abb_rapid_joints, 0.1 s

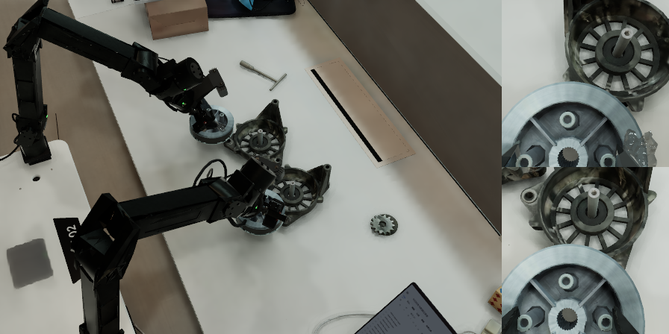R joints 17 100 70 -24 -11 -15, 420 -141 100, 48 35 -81, 57 -82 -1, 63. L joints -26 101 71 -25 -15 -17, 424 148 100, 59 -3 -81, -7 -100 -2, 63. Camera 96 -806 1182, 26 56 -79, 91 -42 0
T_ROB_R: MoveAbsJ [17.0,100.2,70.0,-23.6,-10.5,-14.6], vmax, fine, tool0;
T_ROB_R: g_MoveTo 62.7;
T_ROB_L: MoveAbsJ [-26.1,101.4,71.2,-24.8,-14.6,-16.9], vmax, fine, tool0;
T_ROB_L: g_MoveTo 62.6;

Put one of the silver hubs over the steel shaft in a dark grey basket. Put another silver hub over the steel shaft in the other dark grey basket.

T_ROB_R: MoveAbsJ [16.7,100.6,72.9,-22.7,-12.6,-16.6], vmax, fine, tool0;
T_ROB_R: g_MoveTo 22.2;
T_ROB_L: MoveAbsJ [-25.8,101.5,73.5,-22.6,-14.1,-15.3], vmax, fine, tool0;
T_ROB_L: g_MoveTo 21.1;
